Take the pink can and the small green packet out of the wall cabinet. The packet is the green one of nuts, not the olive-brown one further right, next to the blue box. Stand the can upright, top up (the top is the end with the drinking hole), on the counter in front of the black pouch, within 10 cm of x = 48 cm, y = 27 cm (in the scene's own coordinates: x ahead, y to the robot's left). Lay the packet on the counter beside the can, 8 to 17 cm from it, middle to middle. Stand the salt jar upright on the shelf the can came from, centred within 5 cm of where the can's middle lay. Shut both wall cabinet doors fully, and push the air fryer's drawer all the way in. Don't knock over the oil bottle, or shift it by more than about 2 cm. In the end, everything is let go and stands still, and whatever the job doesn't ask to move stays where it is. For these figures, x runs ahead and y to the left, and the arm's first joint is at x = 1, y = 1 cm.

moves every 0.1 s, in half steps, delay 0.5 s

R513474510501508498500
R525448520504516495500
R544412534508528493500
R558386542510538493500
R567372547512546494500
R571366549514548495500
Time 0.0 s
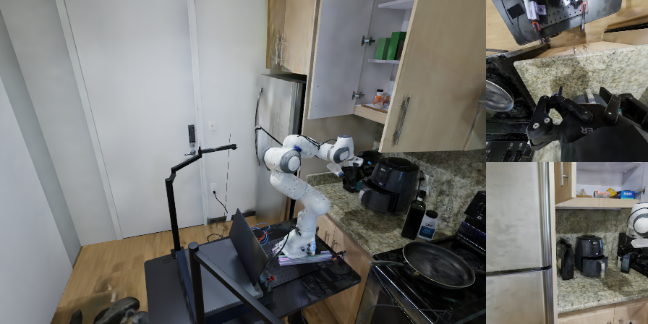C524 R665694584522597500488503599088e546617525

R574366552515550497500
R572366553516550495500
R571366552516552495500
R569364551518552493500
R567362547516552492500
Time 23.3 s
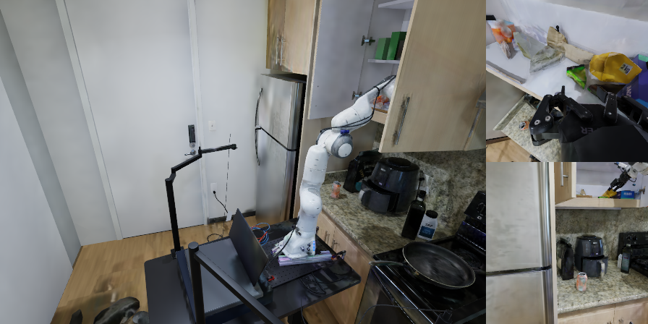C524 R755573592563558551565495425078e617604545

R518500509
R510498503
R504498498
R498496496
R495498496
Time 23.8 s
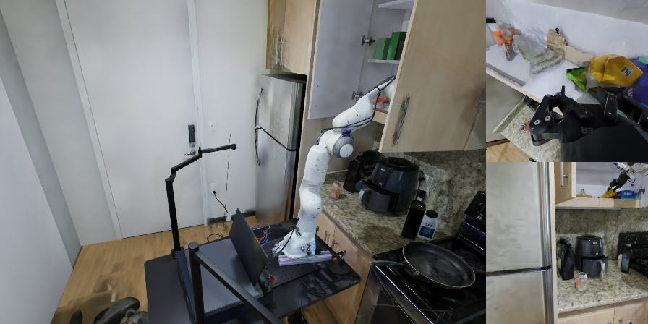C524 R757572594564557552566496425078e618604545

R495502496
R494504498
R496504499
R496504499
R496504499
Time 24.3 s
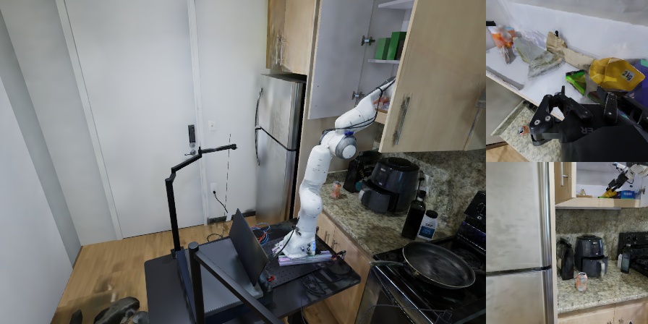C524 R760572595564556553566496425078e621605545

R494504498
R496504499
R496504499
R496504499
R496504499
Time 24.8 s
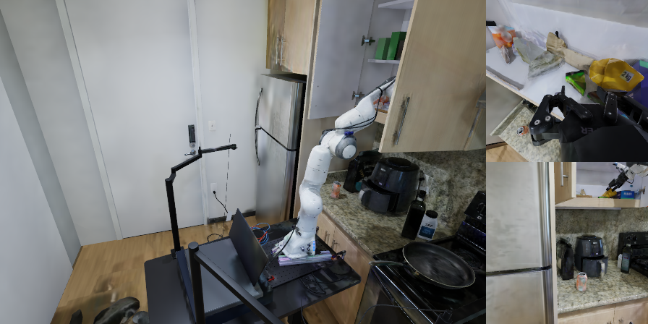C524 R760572595564555553566495425078e621605545

R496504499
R496504499
R496502499
R497502498
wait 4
R517512513500506507493
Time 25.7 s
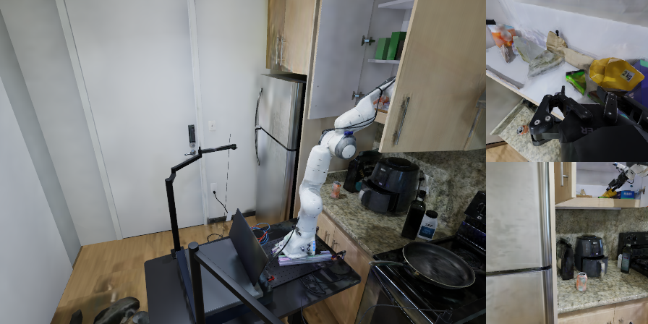C524 R759572595564556553566495425078e621605545

R535524527497512513493
R551534539498518519495
R565534550500518520500
R567534547505514514500
R566534538507510508500
R556530526508506503500
